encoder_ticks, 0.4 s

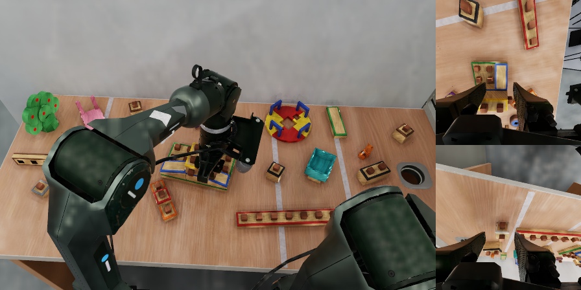R joints -74 89 -41 40 51 70, 175 -354 54, 49 7 -87, -17 99 -2, 53. L joints -30 101 -70 2 66 71, 286 1 86, 0 3 -100, -98 20 1, 52. Camera -112 -31 712, 58 3 -81, 6 -100 0
1205,3061,1579,2498,2625,2840,53,1701,3192,1248,2073,2797,2855,52

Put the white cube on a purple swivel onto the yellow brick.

1207,3061,1586,2502,2619,2852,54,1701,3192,1248,2073,2797,2855,53
